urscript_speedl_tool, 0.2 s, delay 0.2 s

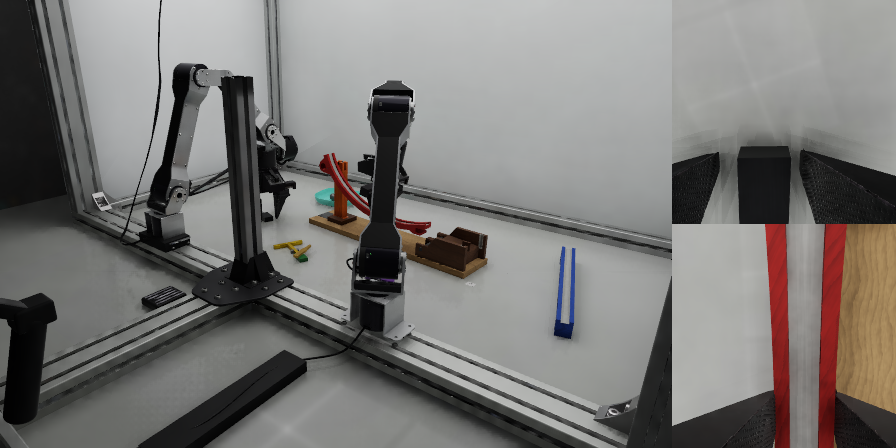R 105 423 1161, -16 98 11, 67 2 75, 28. L -188 488 1325, 1 100 1, -86 1 -50, 47. Camera 500, 0 36 93, 100 0 0

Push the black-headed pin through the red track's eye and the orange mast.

speedl(in_tool([-0.005, 0.000, -0.042, -0.06, 0.13, -0.06]), a=5) # right
rq_move(255) # right
speedl(in_tool([0.003, 0.000, -0.031, -0.01, 0.00, 0.00]), a=5) # left
rq_move(120) # left
